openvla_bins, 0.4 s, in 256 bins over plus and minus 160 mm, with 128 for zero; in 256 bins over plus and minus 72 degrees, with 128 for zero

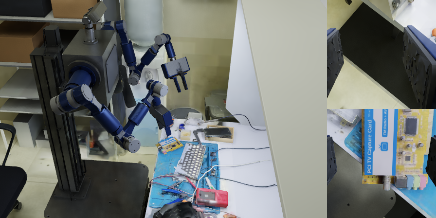R 8 109 1944, 21 72 66, 55 46 -69, 62. L 110 -117 2184, 31 94 10, -82 32 -47, 41. Camera 1288, 0 -83 -56

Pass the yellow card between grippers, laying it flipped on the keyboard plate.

126 138 132 128 130 129 169 128 128 128 128 128 128 119
